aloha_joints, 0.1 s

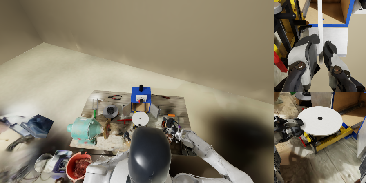R joints 46 -8 -49 -124 -8 -20 -3, 412 -129 201, 48 86 -15, 87 -48 1, 119. L joints 69 -73 -26 -120 -23 20 70, 418 27 108, 100 -2 -6, 6 -1 100, 5. Camera -42 31 1106, 65 4 -76, 9 -100 2
[1.201, -1.278, -0.451, -2.103, -0.406, 0.343, 1.215, 0.04, 0.803, -0.138, -0.857, -2.162, -0.139, -0.354, -0.052, 0.99]

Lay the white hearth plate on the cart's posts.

[1.223, -1.296, -0.471, -2.079, -0.382, 0.338, 1.192, 0.00, 0.803, -0.138, -0.857, -2.162, -0.139, -0.354, -0.052, 1.00]
